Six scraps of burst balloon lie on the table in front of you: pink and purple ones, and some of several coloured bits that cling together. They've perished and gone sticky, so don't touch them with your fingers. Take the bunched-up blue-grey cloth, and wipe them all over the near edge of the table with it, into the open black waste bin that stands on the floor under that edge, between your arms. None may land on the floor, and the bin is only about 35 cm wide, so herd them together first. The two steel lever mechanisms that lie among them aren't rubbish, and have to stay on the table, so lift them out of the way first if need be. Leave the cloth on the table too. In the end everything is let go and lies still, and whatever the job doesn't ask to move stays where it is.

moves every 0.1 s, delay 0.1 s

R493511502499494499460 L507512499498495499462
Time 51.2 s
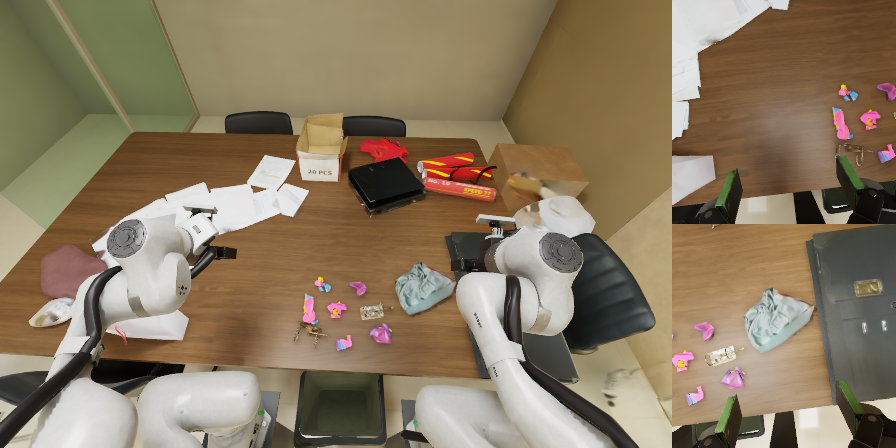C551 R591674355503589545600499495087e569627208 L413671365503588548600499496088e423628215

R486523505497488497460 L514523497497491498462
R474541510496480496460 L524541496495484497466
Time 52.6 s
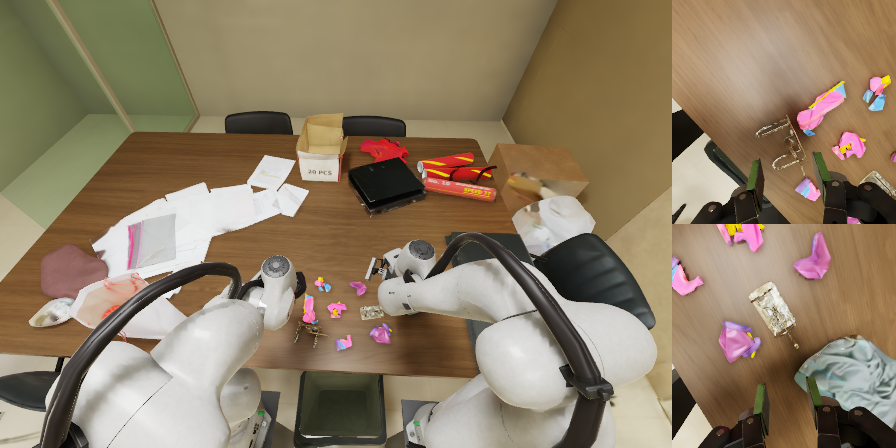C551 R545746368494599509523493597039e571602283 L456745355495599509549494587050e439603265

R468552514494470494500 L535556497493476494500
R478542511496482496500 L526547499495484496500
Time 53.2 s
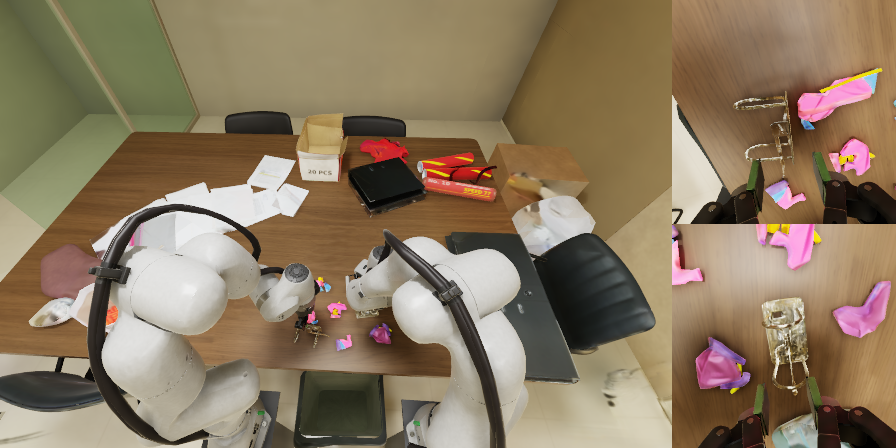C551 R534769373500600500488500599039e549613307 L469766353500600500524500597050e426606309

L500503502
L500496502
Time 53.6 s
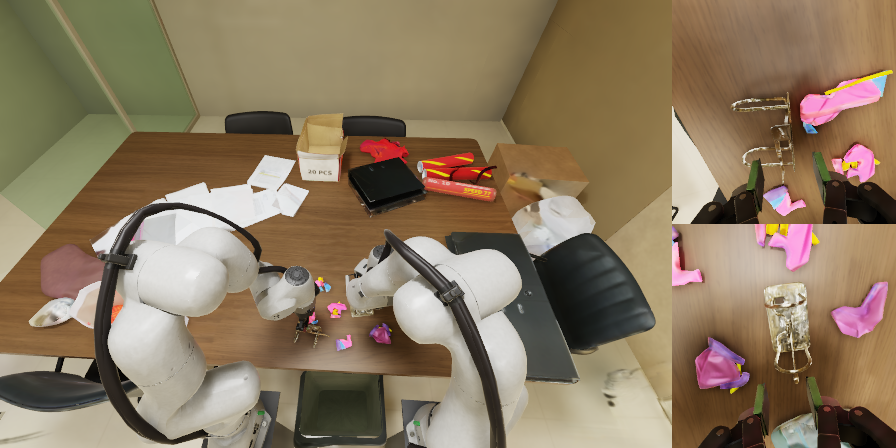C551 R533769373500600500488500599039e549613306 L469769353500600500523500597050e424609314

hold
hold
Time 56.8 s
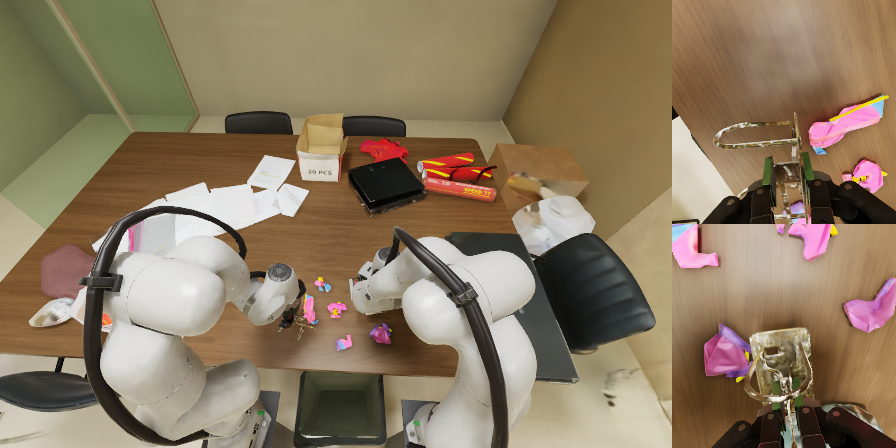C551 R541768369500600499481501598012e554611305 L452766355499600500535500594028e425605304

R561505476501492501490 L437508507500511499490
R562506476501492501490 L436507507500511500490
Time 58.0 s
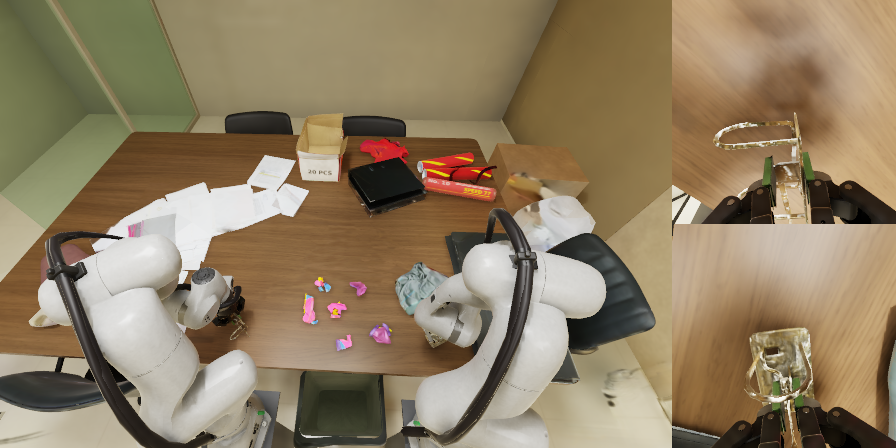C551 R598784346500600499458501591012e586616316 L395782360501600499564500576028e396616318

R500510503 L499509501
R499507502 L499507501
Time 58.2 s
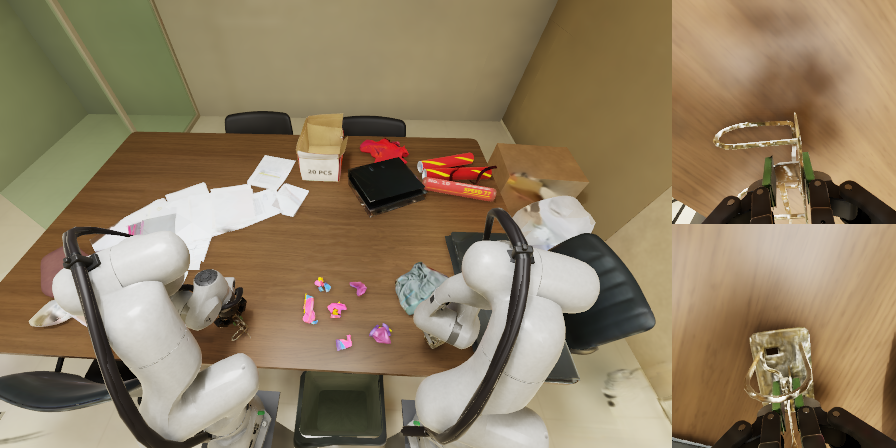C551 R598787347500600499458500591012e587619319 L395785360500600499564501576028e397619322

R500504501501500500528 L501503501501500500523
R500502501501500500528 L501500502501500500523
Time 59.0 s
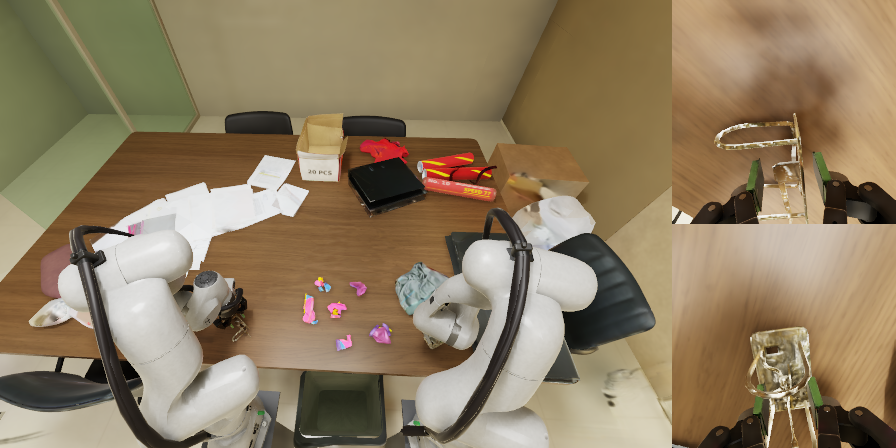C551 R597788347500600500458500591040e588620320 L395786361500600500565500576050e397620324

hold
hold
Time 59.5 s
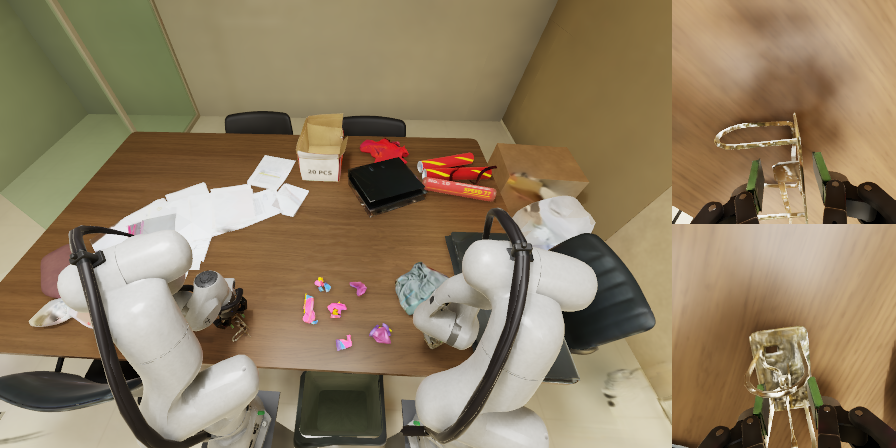C551 R598788347500600500458500591040e587619319 L395785361501600500564500576050e397619322

R498446501 L497445497
R498438502 L500438496
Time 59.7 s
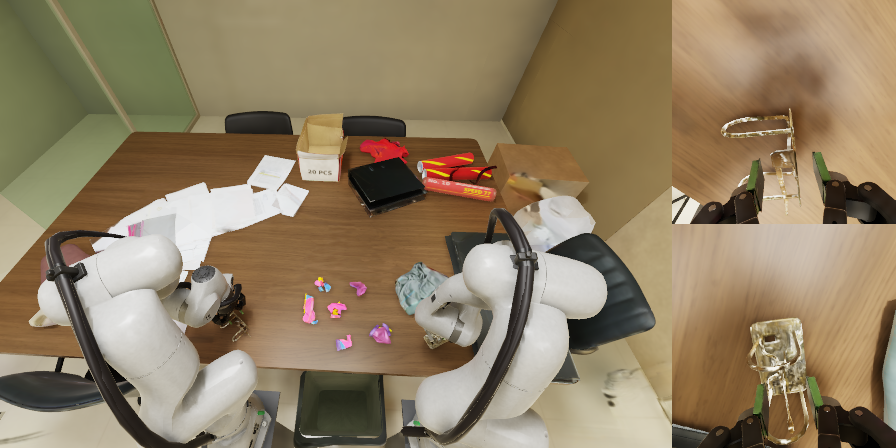C551 R598779348500600500458500591040e584613311 L395777362500600500564500577050e397613313

R495456524499498501538 L502441500505512500538e574466446
R495477543499496500538 L500441501510524501538e594474450
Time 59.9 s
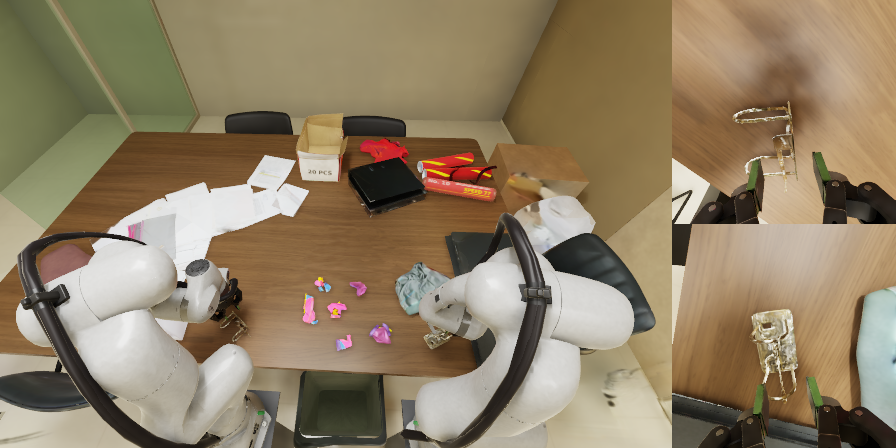C551 R597766350499600501457499590040e579606298 L394767363500600501565499576052e403607304

R496498562499495499536 L499439503516535501535e595481445
R493502567499495500527 L496432505520543501526e588487434
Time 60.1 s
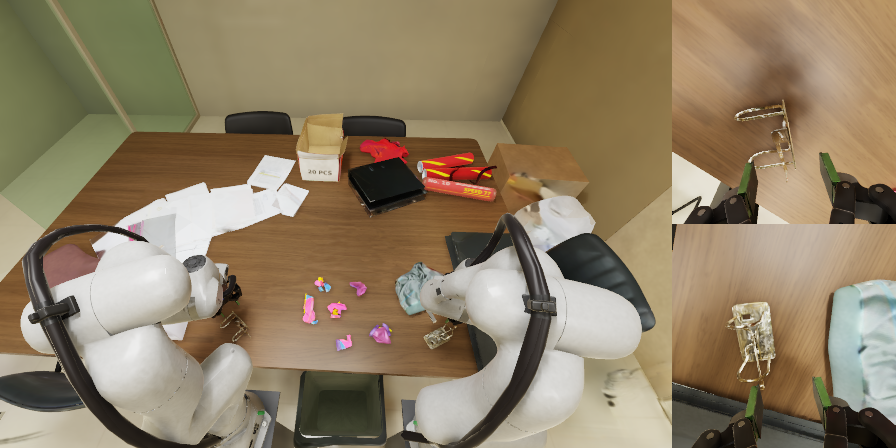C551 R596763361500600501454499589055e578605297 L394761363500600504572497570066e412603298

R493500567500496501518 L496425508525550501517e579492423
R494499568500496501509 L499418512529556500508e569497414
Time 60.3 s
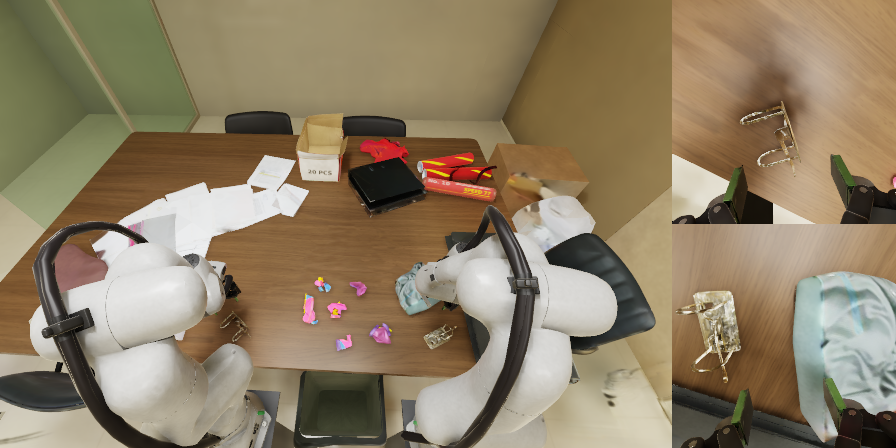C551 R594763375500600501451499587073e577609305 L392755363500600508580496560084e421602293

R493501566499495500500 L501412516533561499500e557501409
R493502565499494500500 L504407520536565499500e545505409
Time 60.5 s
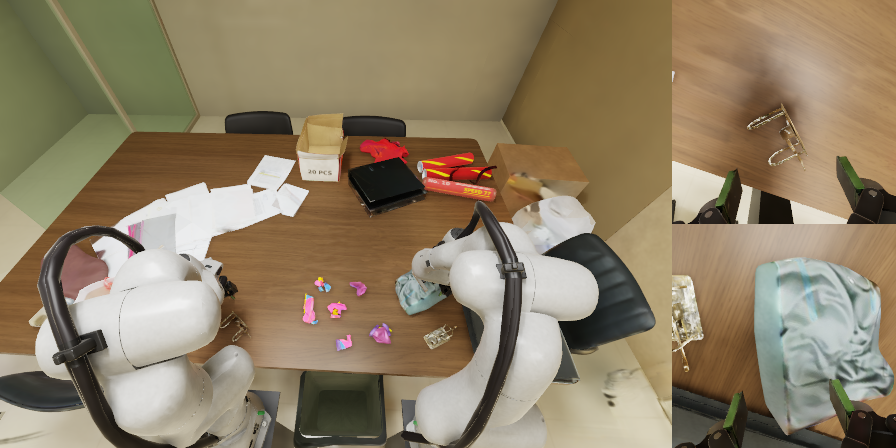C551 R593763390500600501448499586078e577613312 L390748363501599513589493545088e428601286

R496509547499496500500 L507403524538568498500e533508413
R498514528 L508401525539569498500e521510422
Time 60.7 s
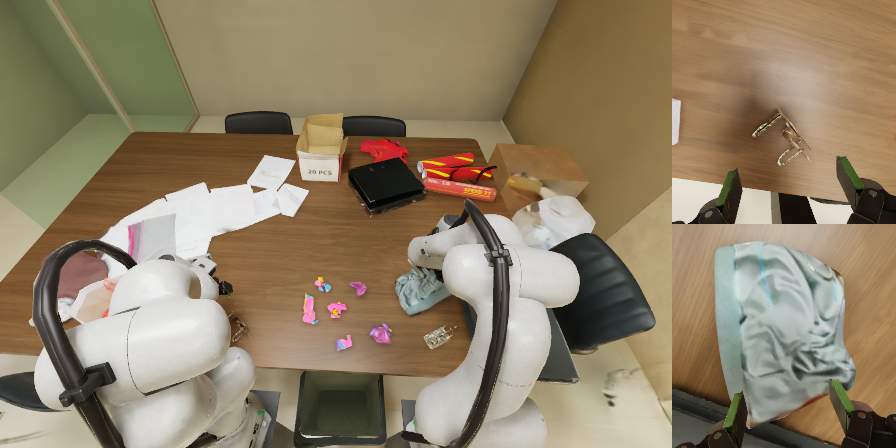C551 R591763402500600500445500583078e577617319 L389740364505598521597490524088e433601278

R500510510 L508401526540569498500e509509434
R499502504 L506402525539567498500e498507448
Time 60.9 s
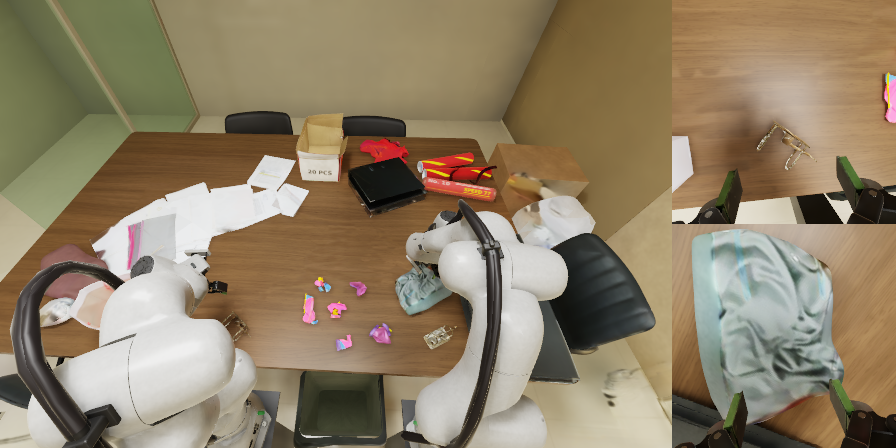C551 R591766407500600499444500583078e577621323 L389730367513594530599487496088e436601270

L504413520535559499500e490505464
L501425515530549499500e485502478
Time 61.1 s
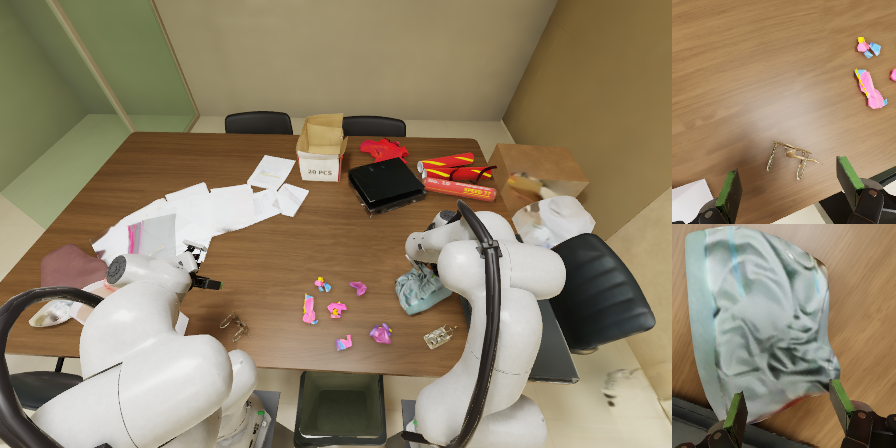C551 R591766407500600500444500583078e577621324 L390717370526588539592489463088e436602263

L499453508519530499500e488501489
L498484502506510499500
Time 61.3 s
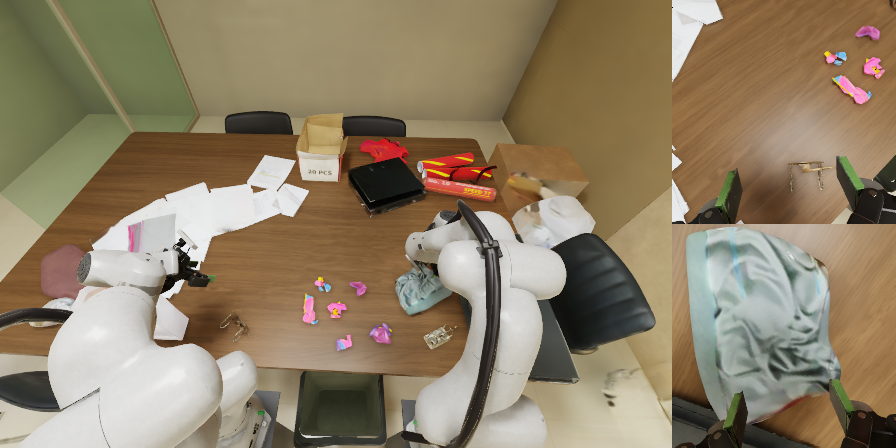C551 R591766407500600500444500583078e577621324 L390704373539580545577498437088e434603259

L501504501
L501503502
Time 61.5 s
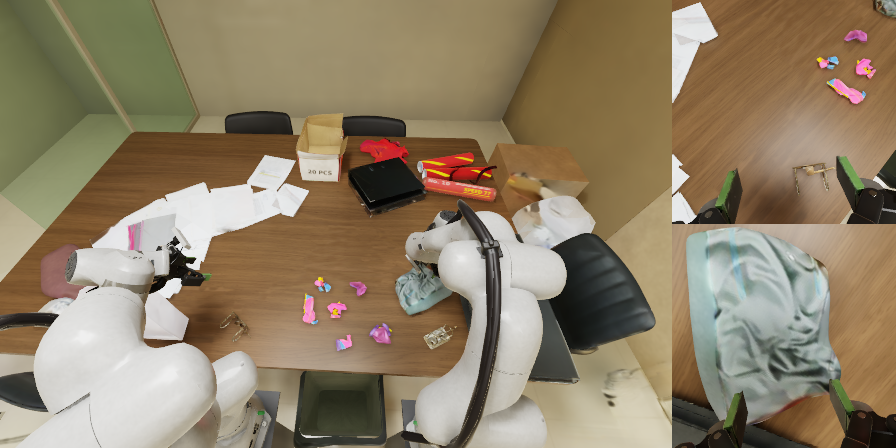C551 R591766407500600499444500583078e577621324 L390702373542579545574499433088e433603259

hold
hold
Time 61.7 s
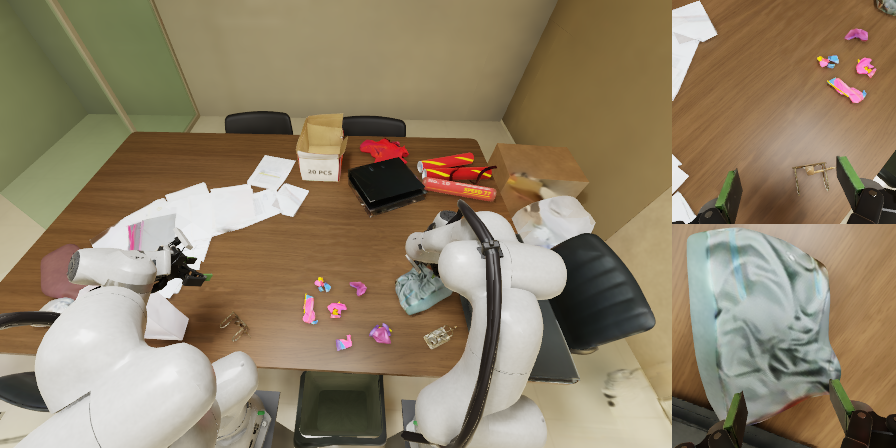C551 R591766407499600500444500583078e577621324 L390702373541579545574499433088e433602259

R501514500500501500500
R502527500500502500500
R502530501
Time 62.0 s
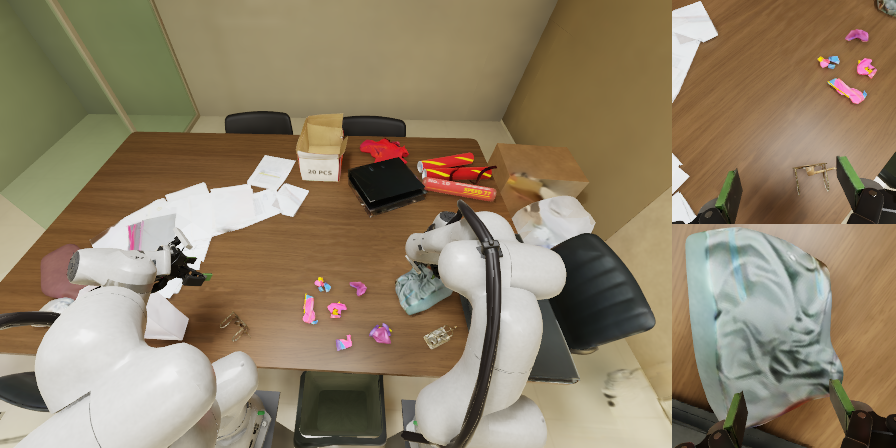C551 R591769407500600499445500584078e577623325 L390702373541579545574500433088e433602259

R500521503
R499511502
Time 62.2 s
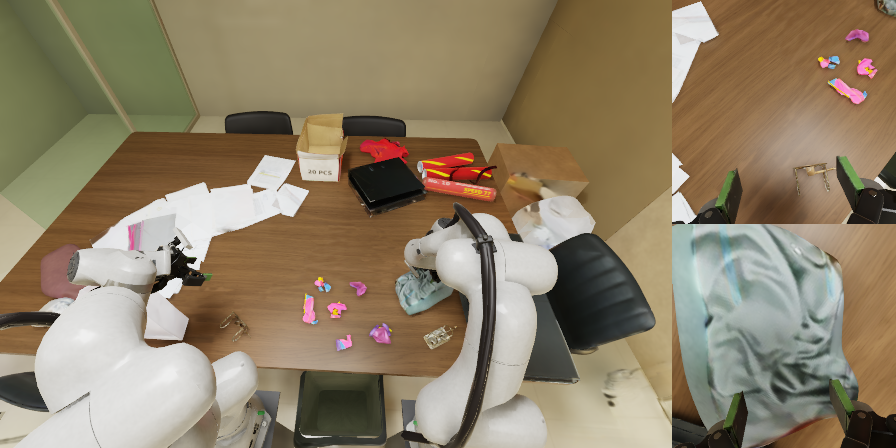C551 R592776407500600500446500584078e578626328 L390702373541579545574500433088e433602259

R500512501
R500509501500500500487
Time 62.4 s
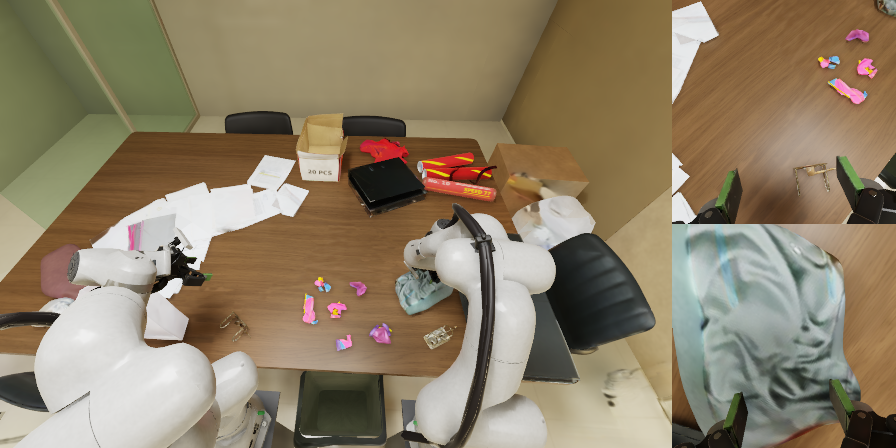C551 R591777407500600500446500584078e578627329 L390702373541579545574500433088e433602259

R500503501500500500487
R500501500500500500474
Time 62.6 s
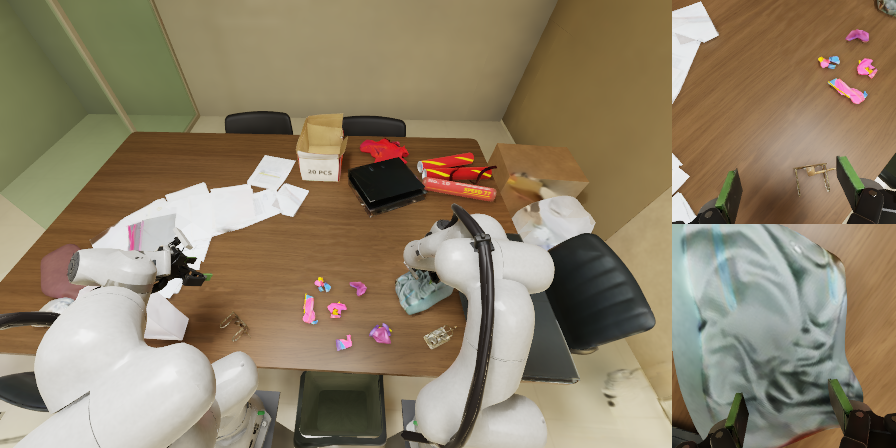C551 R591778407500600500446500584071e578628330 L390702373541579545574500433088e433602259

R500501499500500500483
R500500499500500500470
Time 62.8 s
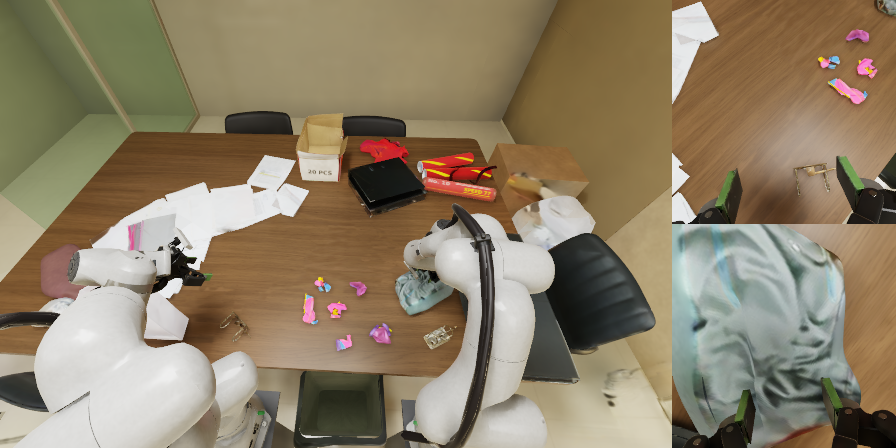C551 R591777407500600500446500584060e578627330 L390702373541579545574500433088e433602259

R500500498499500500479
R499501499499500500460
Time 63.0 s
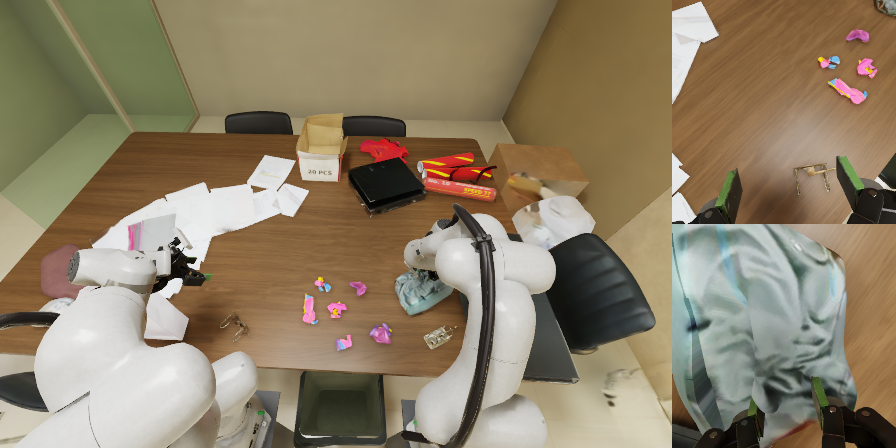C551 R592777407500600500446500584042e578627329 L390702373541579545574500433088e433602259

R499501500500500500462
R499501500500500500462
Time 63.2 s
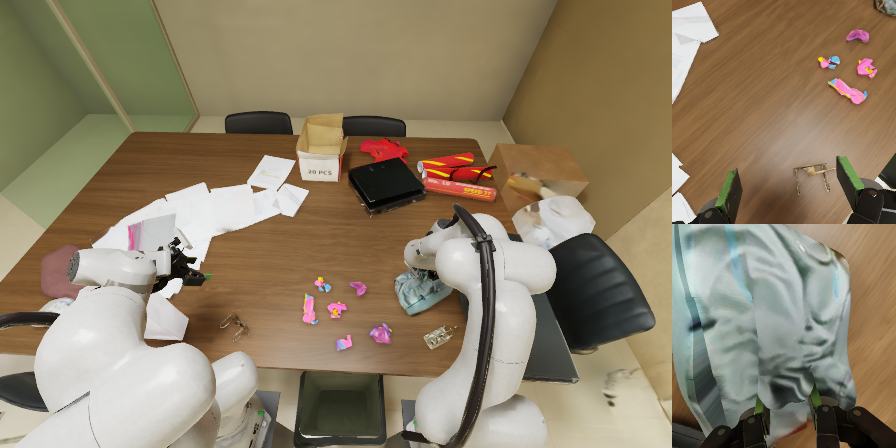C551 R592777407500600500446500584037e578627329 L390702373541579545574500433088e433602259

R499501500500500500462
hold
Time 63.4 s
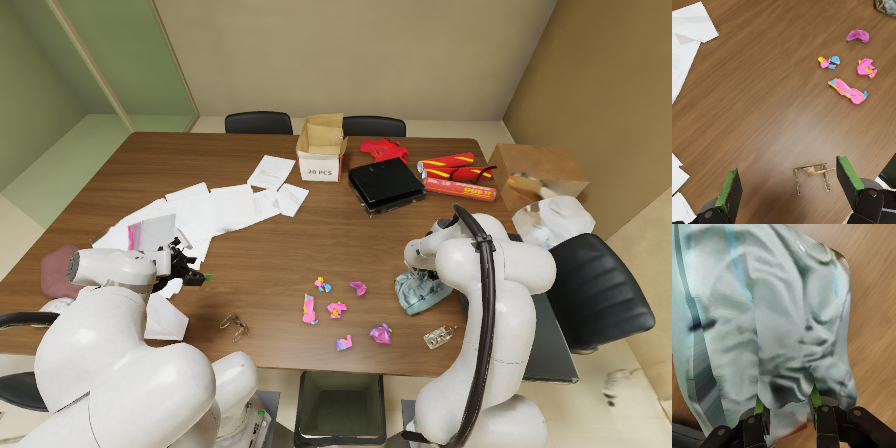C551 R592777407500600500446500584037e578627329 L390702373541579545574500433088e433602259

hold
hold
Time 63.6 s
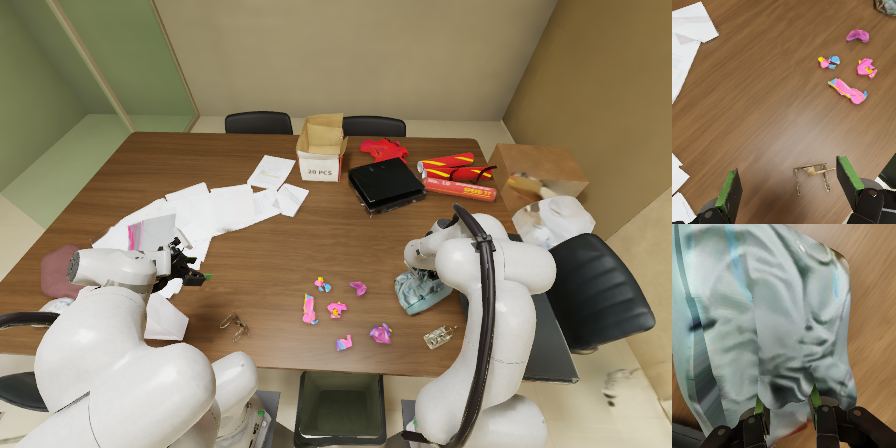C551 R592777407500600500446500584037e578627329 L390702373541579545574500433088e433602259

hold
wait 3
R489497510503500502490
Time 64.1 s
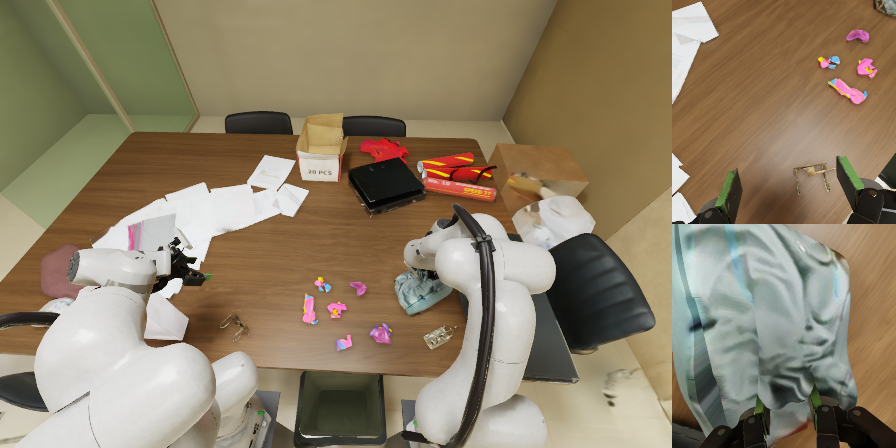C551 R591777407500600500446500584037e578627329 L390702373541579545574500433088e433602259

R477494521506500503490
R462495534510500505490
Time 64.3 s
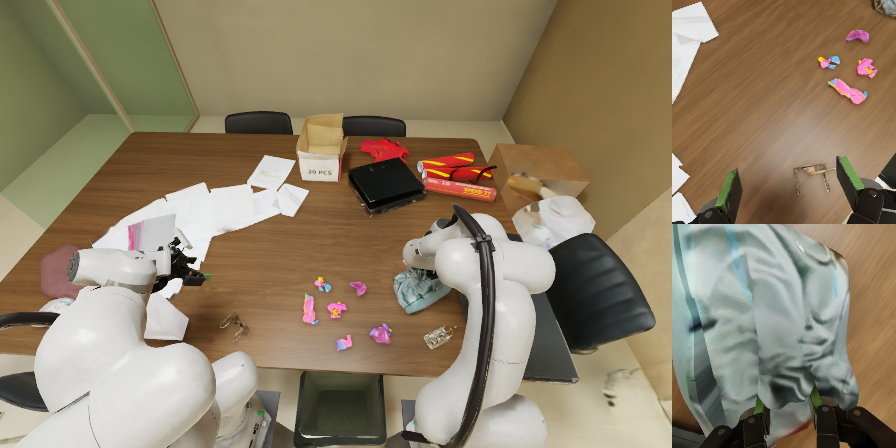C551 R588776410498600503446497584037e578627329 L390702373541579545574500433088e433602259

R459497540511501506490
R457499543507501505490
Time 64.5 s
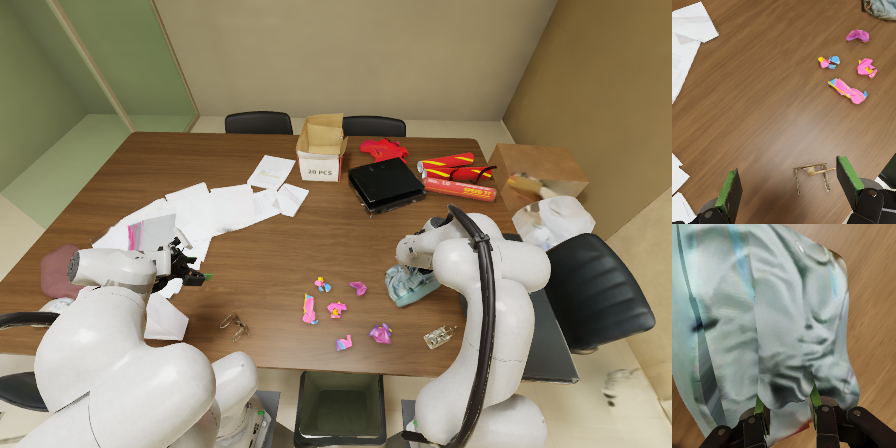C551 R580775417495599510446488583037e577629331 L390702373541579545574500433088e433602259

R458499542503501502490
R456498544
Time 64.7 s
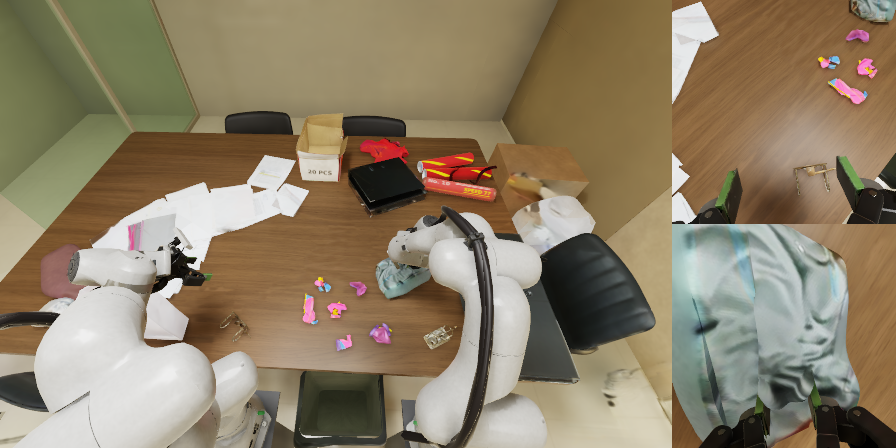C551 R570776425492599515447483583037e575632333 L390702373541579545574500433088e433602259

R457498542
R458498539
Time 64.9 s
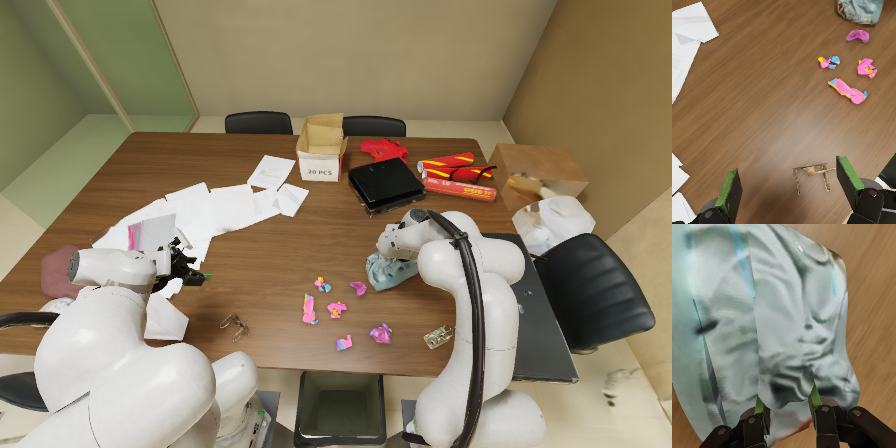C551 R560776434491598516448482583037e570636337 L390702373541579545574500433088e433602259

R456498536
R449498525500502500490
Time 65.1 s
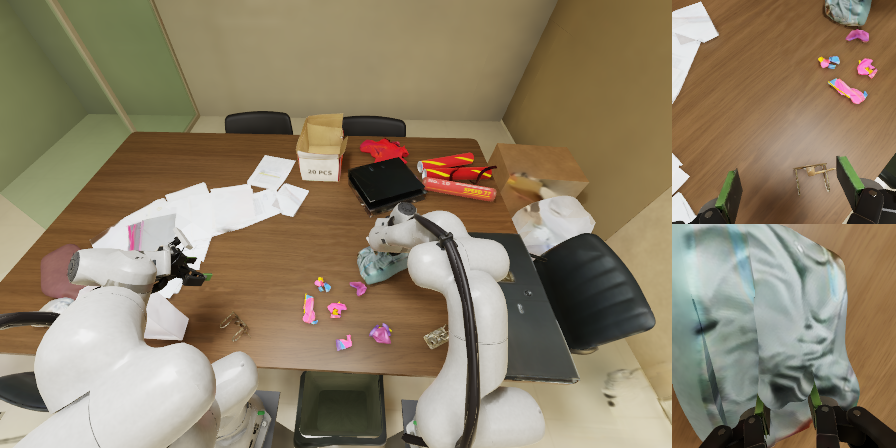C551 R550776441491598515448482583037e566641339 L390702373541579545574500433088e433602259

R446498517
R445498508500502499490
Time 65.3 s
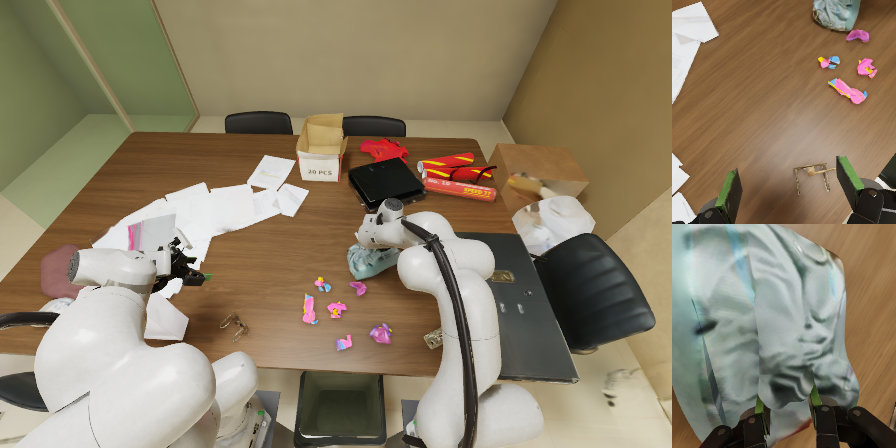C551 R538776446491598515449482584037e560646341 L390702373541579545574500433088e433602259

R445498505500503499490
R444498503500503499490
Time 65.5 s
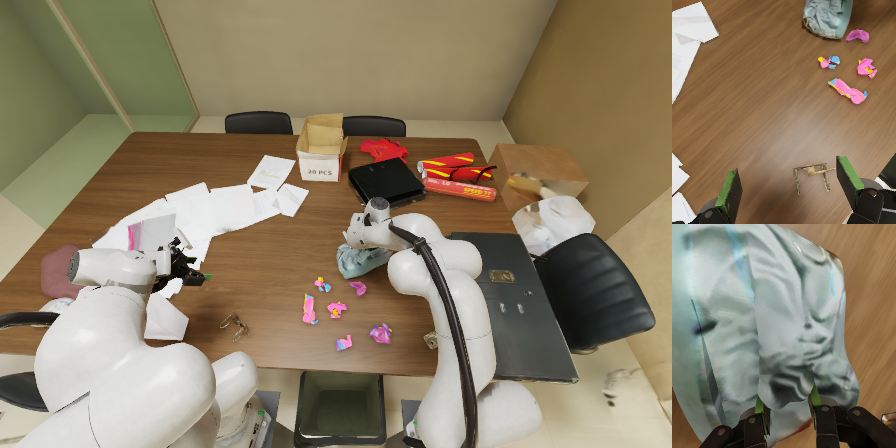C551 R525776447491598516450482585037e554648341 L390702373541579545574500433088e433602259

R444498504500503499490
R445498504
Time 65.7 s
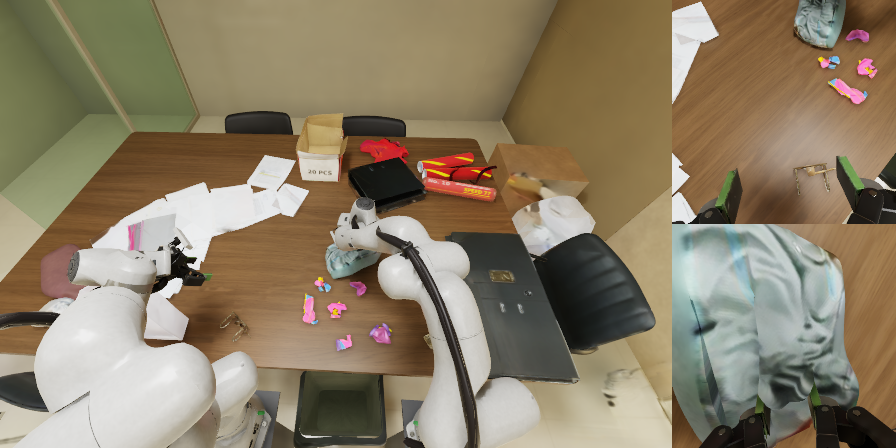C551 R512776446492598516452482586037e549651341 L390702373541579545574500433088e433602259

R444499504500502499490
R449499497500499499490
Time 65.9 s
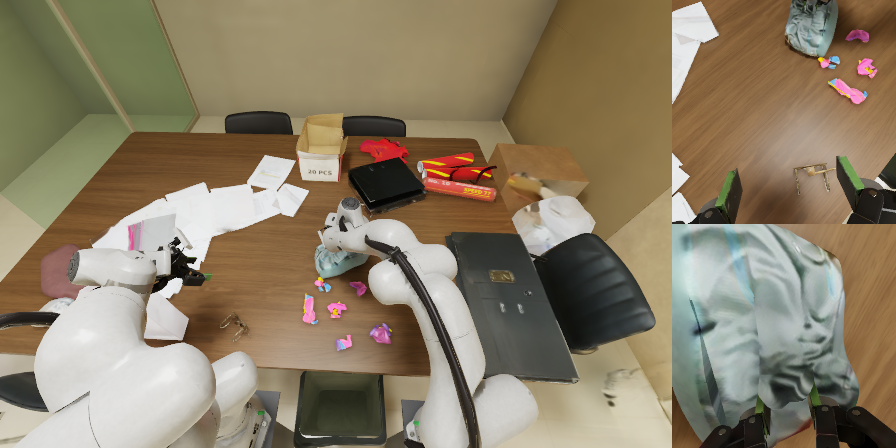C551 R500776447492598516453482586037e543655340 L390702373541579545574500433088e433602259

R453499491500496499490
R461499482500493500490
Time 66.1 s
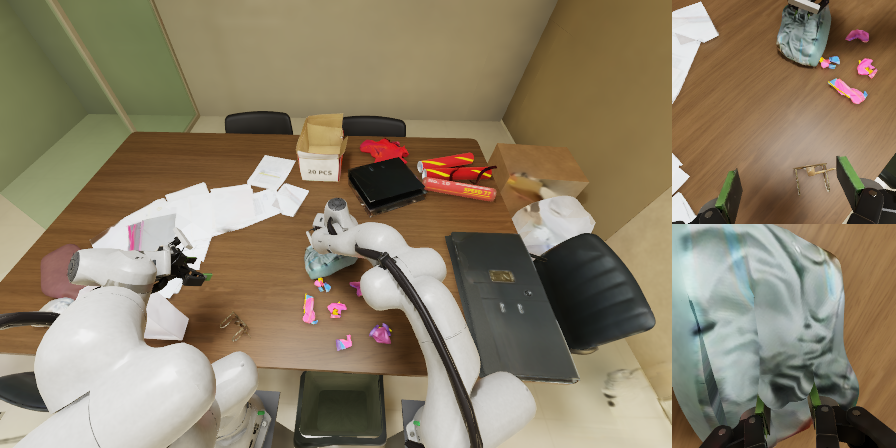C551 R488776445492598516451483585037e538659339 L390702373541579545574500433088e433602259

R465499478500491500490
R470499473500489500490
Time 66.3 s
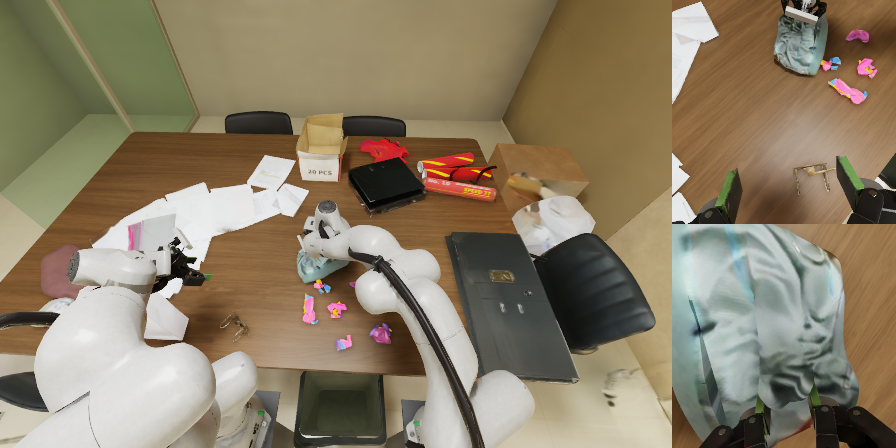C551 R480776441491598515446483582037e535659338 L390702373541579545574500433088e433602259

R471499470500488500490
R472499468500488500490
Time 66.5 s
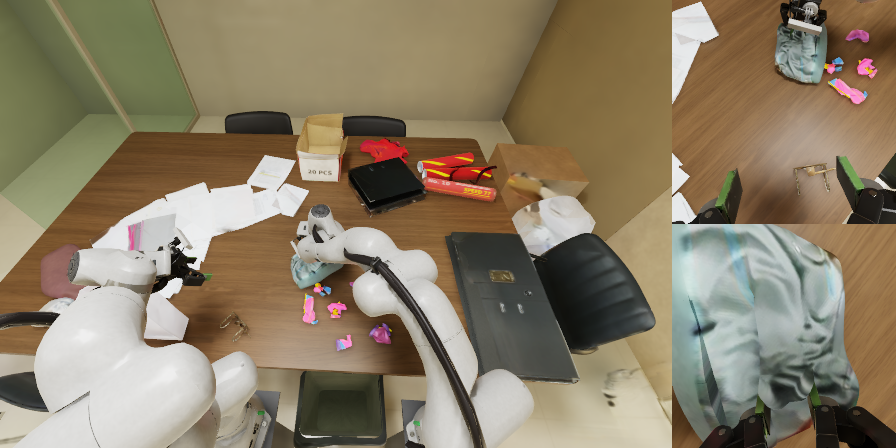C551 R473776435490598515439482577037e533657336 L390702373541579545574500433088e433602259

R473499469500489500490
R474499468500488500490
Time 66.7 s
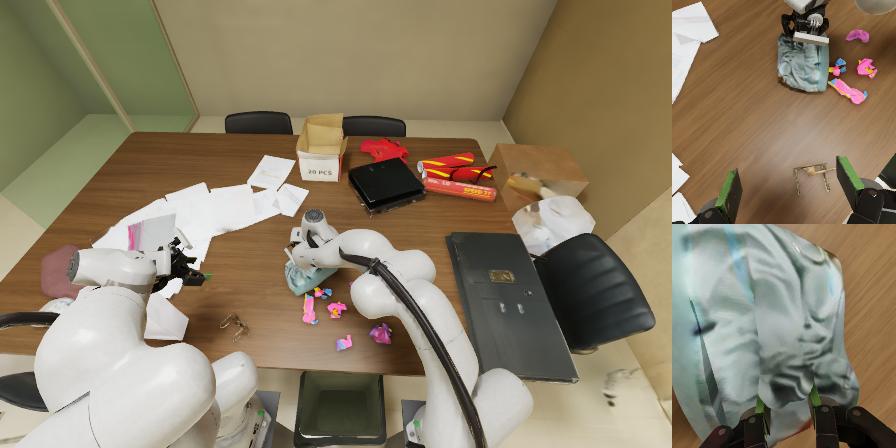C551 R466776428489598514432482571037e532655334 L390702373541579545574500433088e433602259

R474499467500488500490
R478499464500486500490
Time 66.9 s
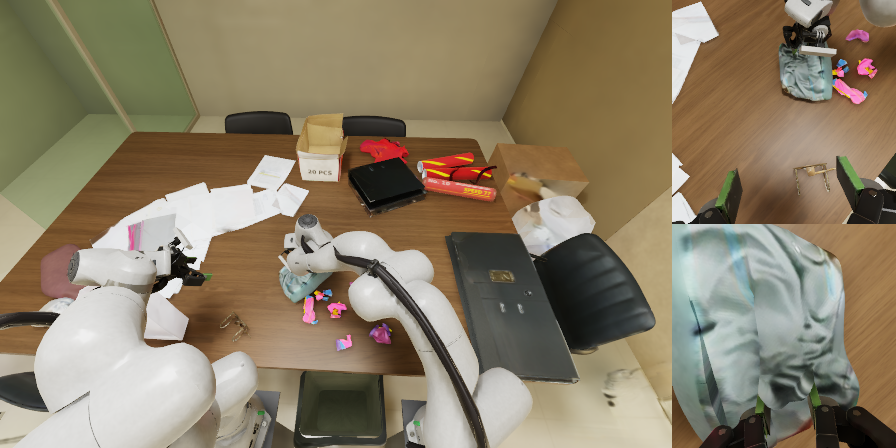C551 R460776421487598513426482565037e530653333 L390702373541579545574500433088e433602259

R482499462500485500490
R499499460500483500490
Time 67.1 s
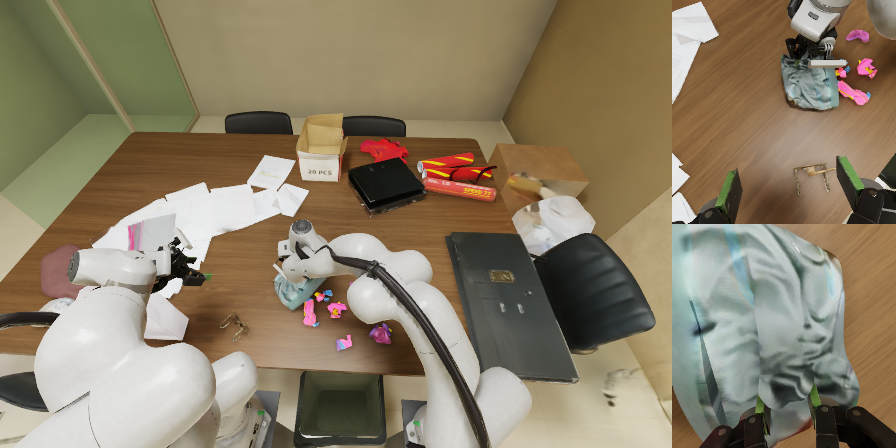C551 R455776414486598511419482556037e529651331 L390702373541579545574500433088e433602259

R513499460500482500490
R526499461499482500490
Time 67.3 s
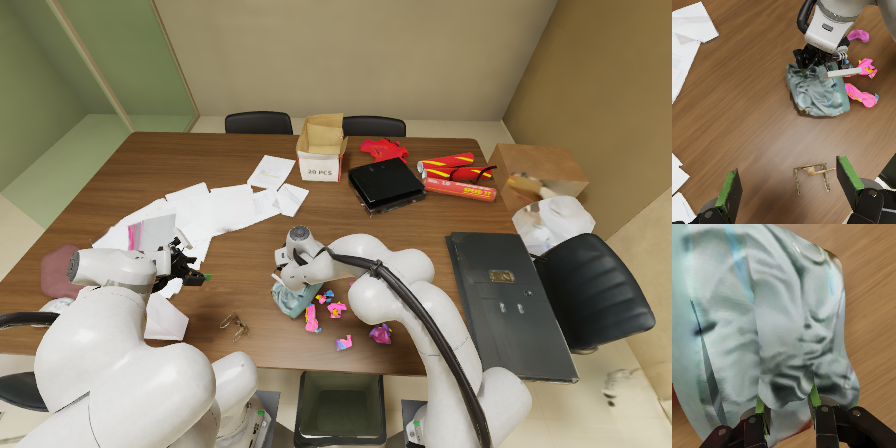C551 R454776405485598510412482545036e531646329 L390702373541579545574500433088e433602259

R530499463500483500490
R531499465500484500490
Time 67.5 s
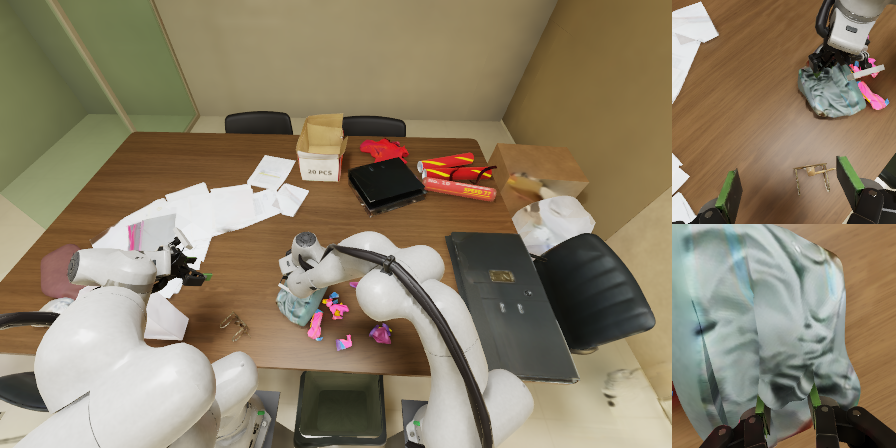C551 R459776397484598507407482533036e535641329 L390702373541579545574500433088e433602259

R530499464500484500490
R531499465499484499490
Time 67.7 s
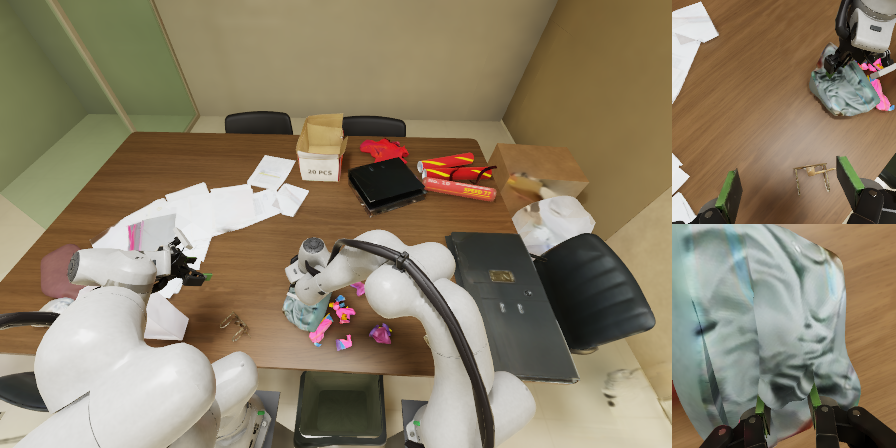C551 R465776390483598505404482521036e539636328 L390702373541579545574500433088e433602259

R531499466500484500490
R528499469500486500490
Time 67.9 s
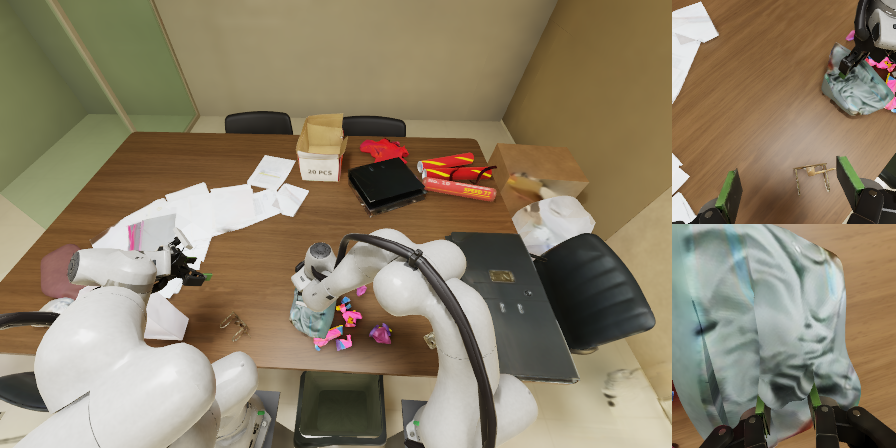C551 R471776383483598503402483510036e543632327 L390702373541579545574500433088e433602259

R525499472500489500490
R514499485500494500490
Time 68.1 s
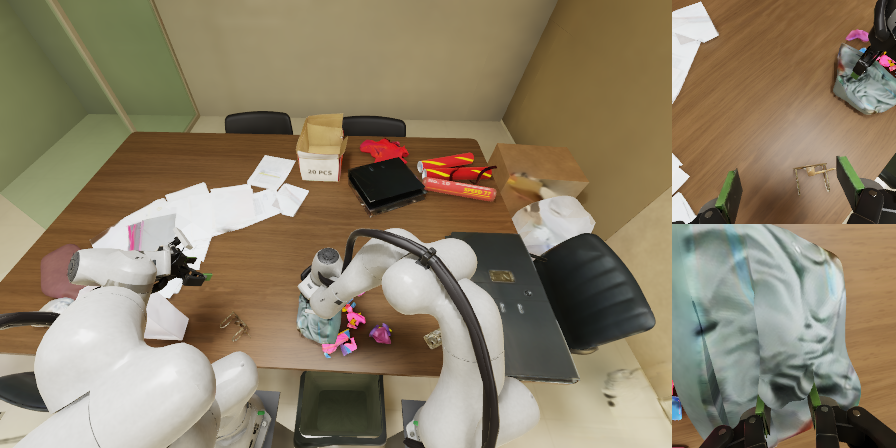C551 R476776376482598501402482500036e547629326 L390702373541579545574500433088e433602259

R505499496
R501499502
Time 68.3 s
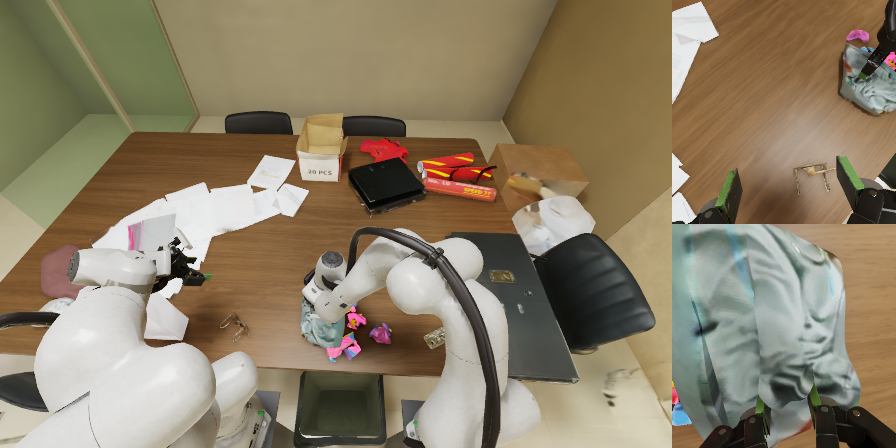C551 R478776373482598501402482497036e549627325 L390702373541579545574500433088e433602259

R501498502
R501498502
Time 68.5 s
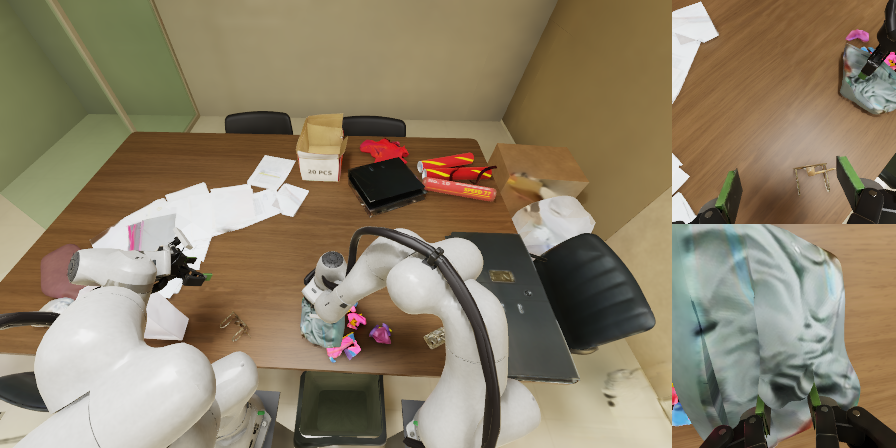C551 R478776373482598501402482497036e549627325 L390702373541579545574500433088e433602259

R501498502
R501499502
